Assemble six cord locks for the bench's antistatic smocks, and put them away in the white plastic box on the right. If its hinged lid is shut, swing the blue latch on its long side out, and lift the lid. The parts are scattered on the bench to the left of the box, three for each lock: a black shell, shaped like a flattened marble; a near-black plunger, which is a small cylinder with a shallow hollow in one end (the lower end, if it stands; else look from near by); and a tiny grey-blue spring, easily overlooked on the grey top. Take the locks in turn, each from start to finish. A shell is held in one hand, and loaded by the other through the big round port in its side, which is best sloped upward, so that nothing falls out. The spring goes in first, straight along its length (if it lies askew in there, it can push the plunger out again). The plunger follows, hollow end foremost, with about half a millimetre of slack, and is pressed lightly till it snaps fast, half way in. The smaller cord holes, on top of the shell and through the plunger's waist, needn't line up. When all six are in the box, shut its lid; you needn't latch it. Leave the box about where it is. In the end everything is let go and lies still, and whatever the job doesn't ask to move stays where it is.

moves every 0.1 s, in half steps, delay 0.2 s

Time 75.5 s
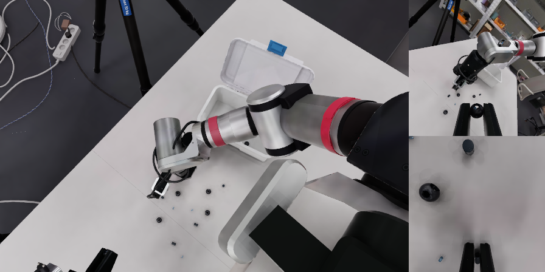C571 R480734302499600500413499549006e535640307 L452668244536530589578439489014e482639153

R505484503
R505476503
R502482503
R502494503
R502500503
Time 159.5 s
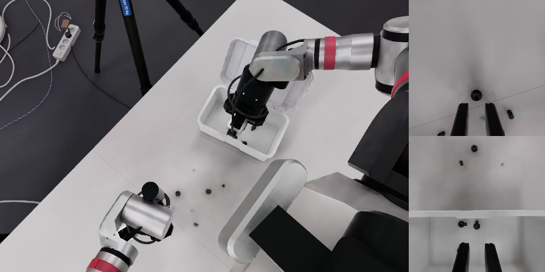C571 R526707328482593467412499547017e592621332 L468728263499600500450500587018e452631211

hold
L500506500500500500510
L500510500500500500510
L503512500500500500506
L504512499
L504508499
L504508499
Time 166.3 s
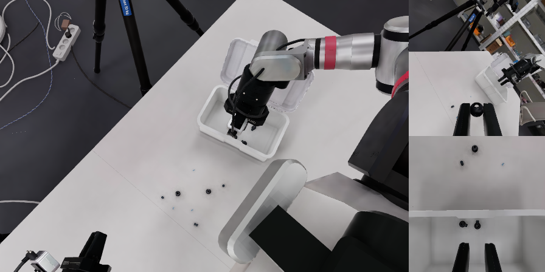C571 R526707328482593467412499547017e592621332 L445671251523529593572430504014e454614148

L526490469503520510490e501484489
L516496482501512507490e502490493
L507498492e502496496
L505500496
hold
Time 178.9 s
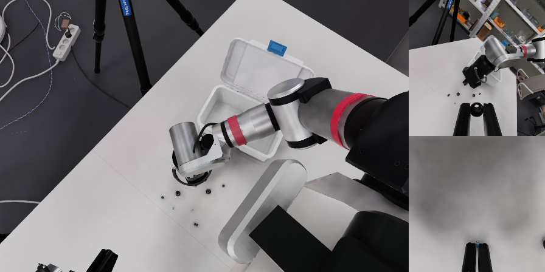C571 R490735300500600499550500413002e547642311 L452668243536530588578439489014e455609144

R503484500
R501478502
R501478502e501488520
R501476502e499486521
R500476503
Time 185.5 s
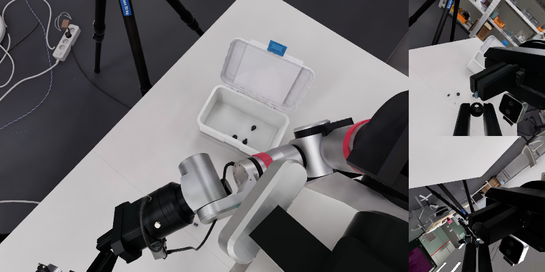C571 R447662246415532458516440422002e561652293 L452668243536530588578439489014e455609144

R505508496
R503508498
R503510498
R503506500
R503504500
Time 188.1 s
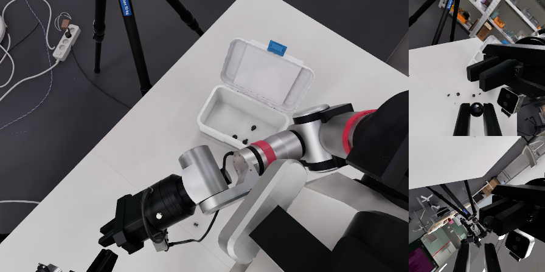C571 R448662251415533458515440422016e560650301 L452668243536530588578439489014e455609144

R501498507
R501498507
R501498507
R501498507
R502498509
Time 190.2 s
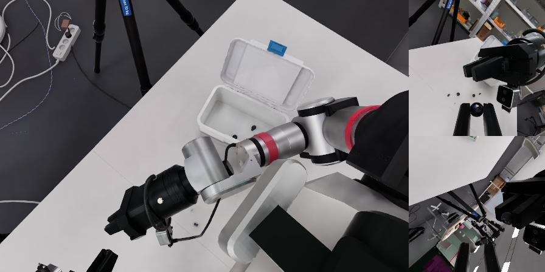C571 R449668257416536459501427432016e562649305 L452668243536530588578439489014e455609144

R514560524460524468500e510500500
R517562525457528465500e512502498
R520566525454530465500e512502498
R522568528453532463500e512500498
R525570529452534462500e512500498
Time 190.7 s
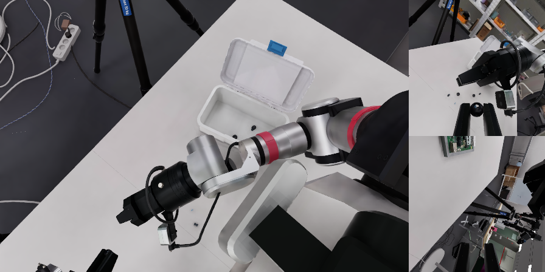C571 R453683262419545462467412467016e565649304 L452668243536530588578439489014e455609144

R528570529452536462500e512500498
R531570529453538463500e514500499
R534568529453540463500e514500499
R535566528454540465500e513500497
R536564530455542466500e513500497
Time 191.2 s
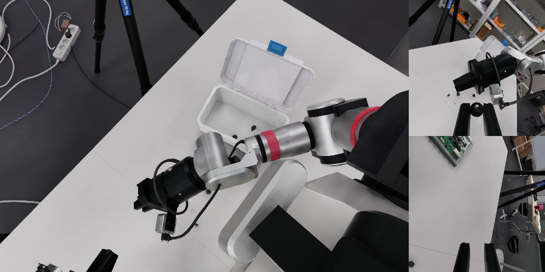C571 R459700269424556465436426522016e568649304 L452668243536530588578439489014e455609144

R537560527458542467500e512500498
R538556526460540468500e512500498
R537552524462538471500e512500498
R536548523467536475500e510500500
R533542520471532477500e509500498
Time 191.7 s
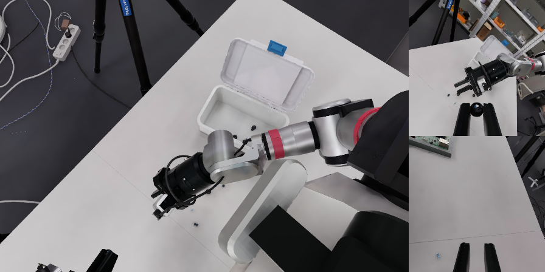C571 R468715276430564469437465569016e570649304 L452668243536530588578439489014e455609144

R531538516475530479500e509500498
R527532514478526482500e507500499
R522524511484520487500e506500501
R516518508488514492500e504500499
R511512504493508495500e503500498
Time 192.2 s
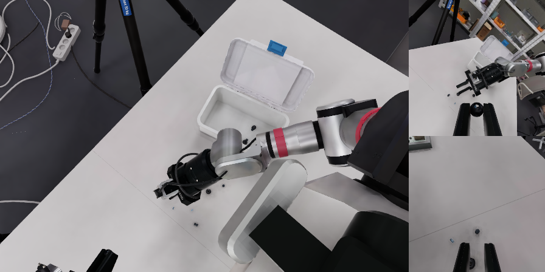C571 R475724281435570472455495589016e572649304 L452668243536530588578439489014e455609144

R507506499e502500499
hold
hold
hold
hold
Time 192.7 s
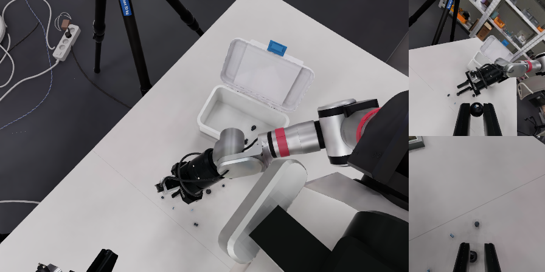C571 R477726282435571472461500592016e572649304 L452668243536530588578439489014e455609144

R492504496
R484506492
R485502491
R485502491
R484506492
R483502491
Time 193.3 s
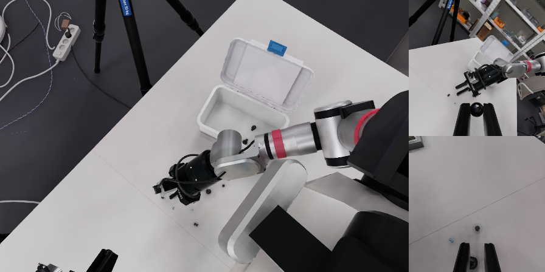C571 R475727281436571472460500592016e571650303 L452668243536530588578439489014e455609144

R485502491
R487504493
R487502493
R488500494
R488502494
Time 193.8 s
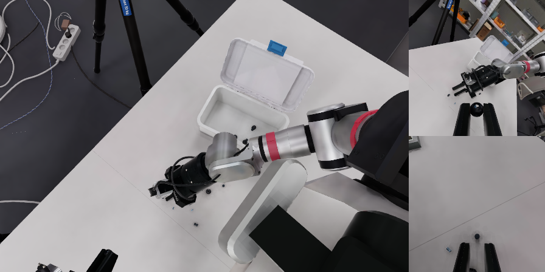C571 R472728280436571472460500592016e567650302 L452668243536530588578439489014e455609144

R488502494
R489500493
R489500493
R491502495
R491500495
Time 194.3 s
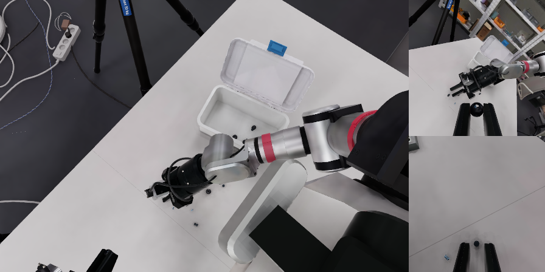C571 R470729279436571472460500592016e565650301 L452668243536530588578439489014e455609144

R493500495
R493502495
R493504495
R493502495
R493502495
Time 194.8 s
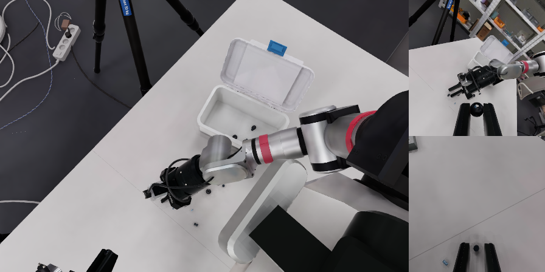C571 R468730278436571472460500592016e563651300 L452668243536530588578439489014e455609144

R493504495
R492502493
R493502495e489496509
R493502495e487496510
R497502500500498500489
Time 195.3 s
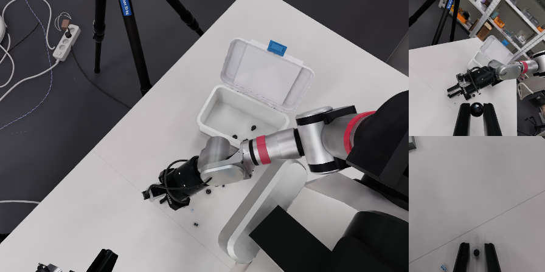C571 R467731278435571472461500592016e561651300 L452668243536530588578439489014e455609144

R500500500500498500489
R500500503500500500495
hold
hold
hold
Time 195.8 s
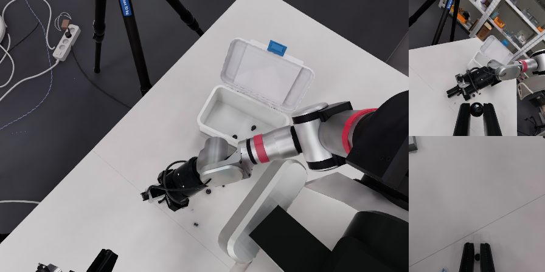C571 R467731277436571472460500592006e560650302 L452668243536530588578439489014e455609144

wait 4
R500488500500500500494
R502476499500500500494
R502480499500500500494
R503482500
R504476502
R503482500
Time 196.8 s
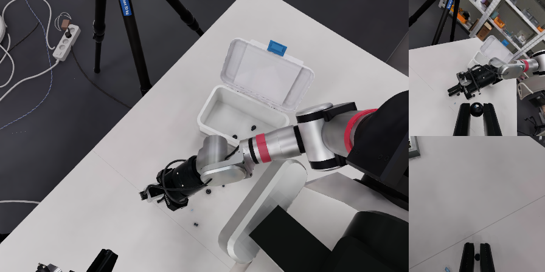C571 R466727277435571472460500592006e562650302 L452668243536530588578439489014e455609144

R503496500
hold
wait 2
R496494498e498500501
R481480492493500498494e483494511
R458456482483502495494e462488523
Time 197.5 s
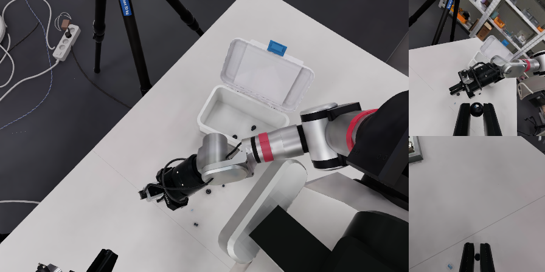C571 R467724277435571472460500592006e563650303 L452668243536530588578439489014e455609144

R439432474475502494494e442478533
R430414466473500491494e428468542
R431402461470498485494e418456545
R436390451471496482494e411444545
R449384451471496477494e411432542
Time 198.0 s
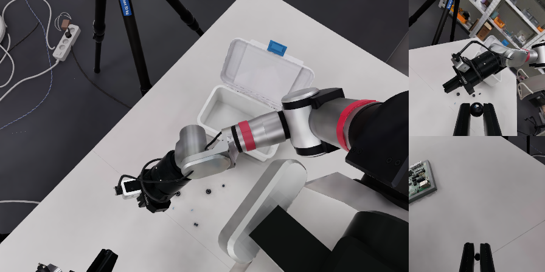C571 R455710271440569459463522590006e551644309 L452668243536530588578439489014e455609144

R463384453476494473494e412422537
R475386456481496469494e418416532
R488392459487496467494e425412524
R498400466491498469494e437414517
R507414474495500471494e449420513
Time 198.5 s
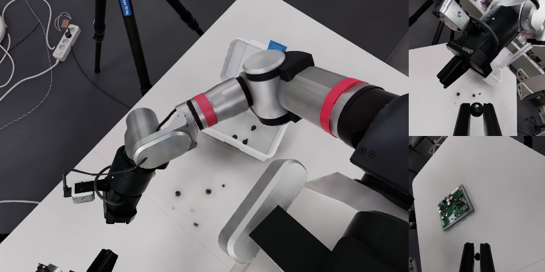C571 R445681259459570441472551581006e530627319 L452668243536530588578439489014e455609144

R512430480499500476494e461432508
R512448486501498482494e471448502
R507470492501498489494e483468501
R503488498e493486501
R502500499
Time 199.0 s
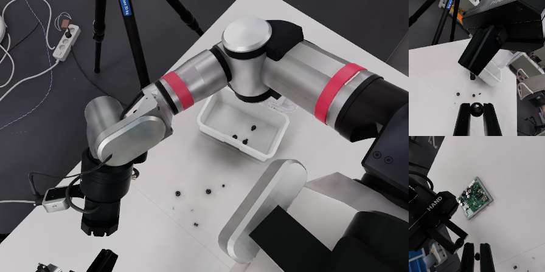C571 R446662253476575438484560579006e519610321 L452668243536530588578439489014e455609144

R500502500
hold
hold
hold
hold
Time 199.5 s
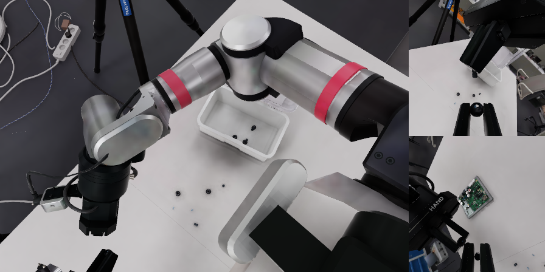C571 R446662254476575439485559579006e519608322 L452668243536530588578439489014e455609144

R498498488506506513494
R497496477511510530494
R497494474513508533494
R497494477514508530494
R496494485509506521494
R501500489505504516494
R500504490506506518494
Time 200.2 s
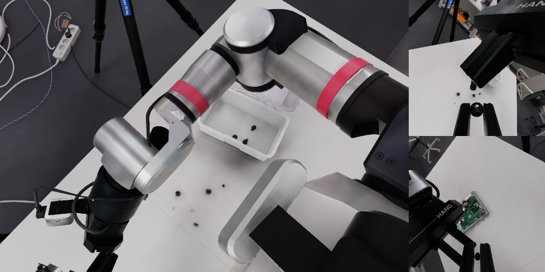C571 R445661248455573449480548586006e521608324 L452668243536530588578439489014e455609144

R506508485506506518494
R505506483506506518494e525566483
R504504489503502510494e524564481
R504504492
R502504496
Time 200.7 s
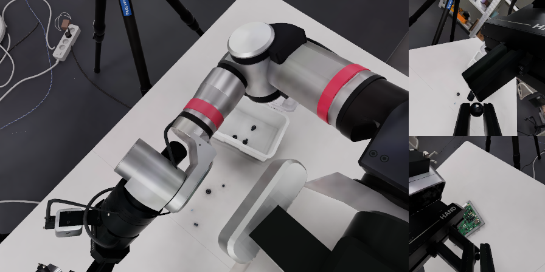C571 R446662245442568455477539589006e524616322 L452668243536530588578439489014e455609144

R503508495e513536484
R506508495e518542481
R505506496
R504504499
R504502499e510522487 L498496501
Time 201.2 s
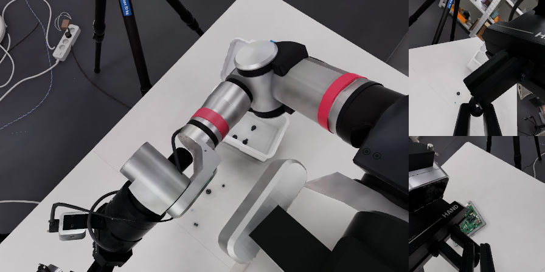C571 R446663244441567455477539589006e527624320 L452668243536530588578439489014e455609144

R506502498e513528484
R506502498
R506502498
R506502498499500496494
R508500497
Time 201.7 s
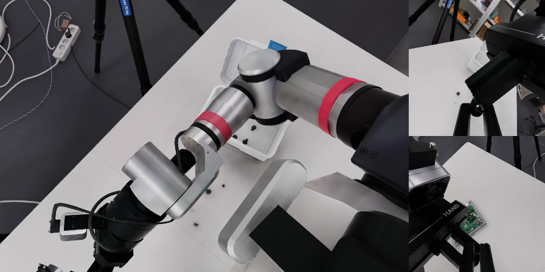C571 R447663244441567456477539589006e529627318 L452668243536530588578439489014e455609144

R508500497499498496494e505514491
R506502498497496492494e503512490
R505504496494498489494
R503506498496496488494
R503506498496496488494
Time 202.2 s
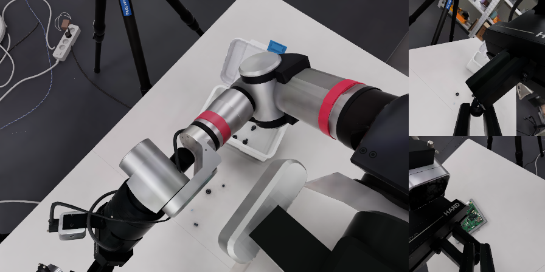C571 R447662244444569454478541589006e529628317 L453668243537530588578439488014e455609144

R503506495494496487494
R503506495494496487494
R505504496496496488494
R505504496497496490494
R505506496497496490494
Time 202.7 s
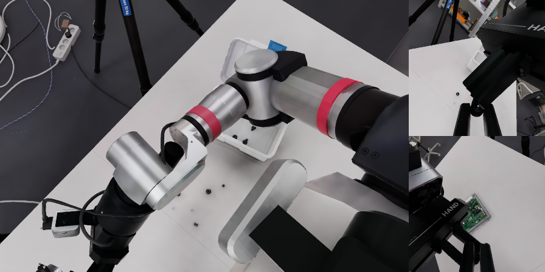C571 R447662244452572450479546586006e526625317 L452668243537530588578439488014e455609144

R505506496497496490494
R505506496497498490494
R505506496495498491494
R506506495495496491494
R506506495497496490494
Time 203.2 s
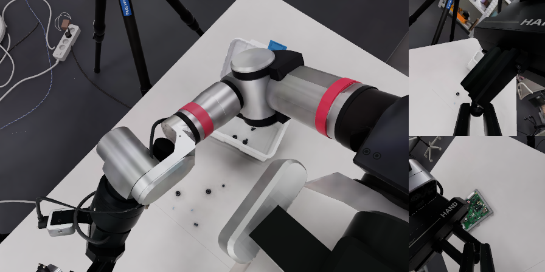C571 R447663244458573447481550584006e524624316 L452668243536530588578439488014e455609144

R506506495497496490494
R506506495497496490494
R506508495497496490494
R506508495497496490494
R506506495497496490494
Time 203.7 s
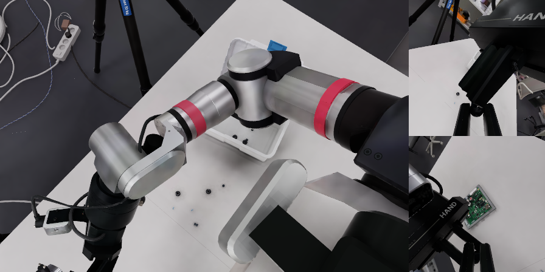C571 R446663244464574444482554582006e522623315 L452668243536530588578439489014e455609144

R506506495497496490494
R506508495497498492494
R506508495497498492494
R506508495497496492494
R506508495498496491494e490490497
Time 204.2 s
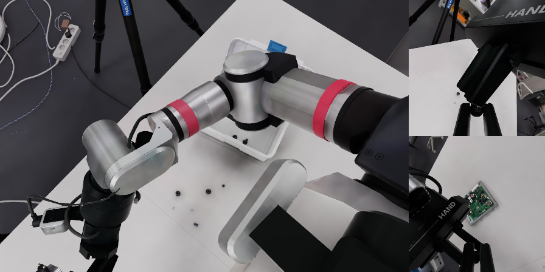C571 R446663244470575441484557581006e520622314 L452668243536530588578439489014e455609144

R506508495498498491494e492488499
R506508495499498493494
R509508495
R509506495
R509506495
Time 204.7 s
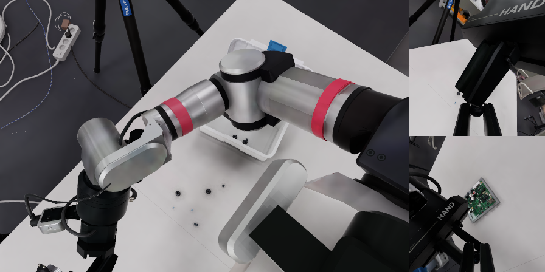C571 R446664244474575439486559579006e519620313 L452668243536530588578439489014e455609144

R509506495
R509506495
R509506495
R509506495
R509508495
R509508495
R509506495
R509506495
R509508495
R509508495
R509508495
R509506495
R508506497
R508504497
R506502498
R506502498
R506502498
R506502498
R505504496
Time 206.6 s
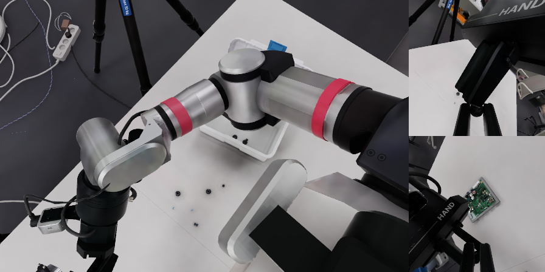C571 R446663244474575439486559579006e518619313 L452668243536530588578439488014e455609144

R505504496
R505502496
R505502496
R505504496
R505504496
R505502496
R505502496
R505502496
R505502496
R505504496
R503500500
R501496502
R500494503
R498492504
R495492504
R494490505
R493492511
R494492515 L504504499
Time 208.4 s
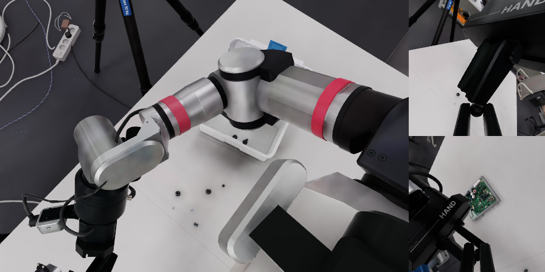C571 R446662244476576439486559579006e518619313 L452667244536530588578439488014e454609144

R496496514 L504504499
R495496517 L504502499
R495496517e502488512
R494496515e502488512
R494498515
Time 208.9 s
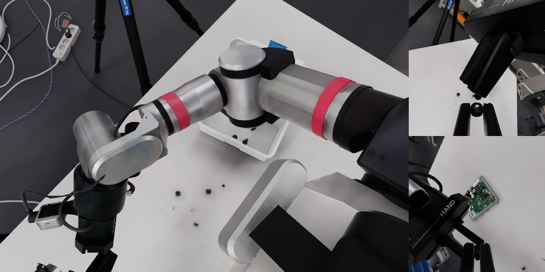C571 R446662246477576439485560579006e518618314 L452668244536530588578439489014e454609144

R497498515
R497500515
R497500512
R497498512
R497498512
